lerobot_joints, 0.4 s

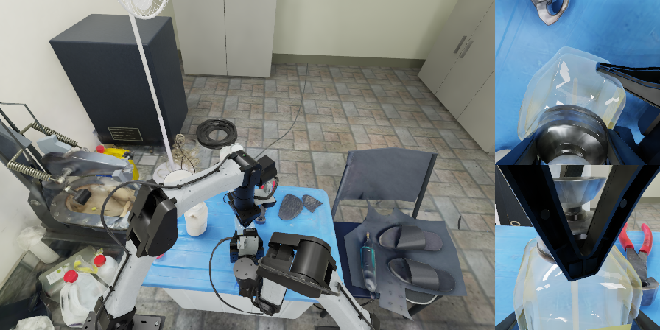R joints 68 130 37 84 61 8, 284 -3 45, 99 12 -8, 12 -99 0, 55. L joints -45 127 116 -79 0 14, 301 4 97, 0 1 -100, -86 -51 0, 39. Camera -126 -17 791, 69 2 -72, 5 -100 2
{"right_j1.pos": 67.8, "right_j2.pos": 129.8, "right_j3.pos": 37.2, "right_j4.pos": 83.7, "right_j5.pos": 60.9, "right_j6.pos": 8.1, "right_grip.pos": 56, "left_j1.pos": -45.3, "left_j2.pos": 126.7, "left_j3.pos": 115.9, "left_j4.pos": -79.4, "left_j5.pos": 0.0, "left_j6.pos": 14.1, "left_grip.pos": 40}

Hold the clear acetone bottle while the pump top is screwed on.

{"right_j1.pos": 67.7, "right_j2.pos": 129.8, "right_j3.pos": 36.9, "right_j4.pos": 83.6, "right_j5.pos": 59.8, "right_j6.pos": 6.9, "right_grip.pos": 17, "left_j1.pos": -45.8, "left_j2.pos": 127.1, "left_j3.pos": 115.8, "left_j4.pos": -80.0, "left_j5.pos": -0.4, "left_j6.pos": 38.3, "left_grip.pos": 0}
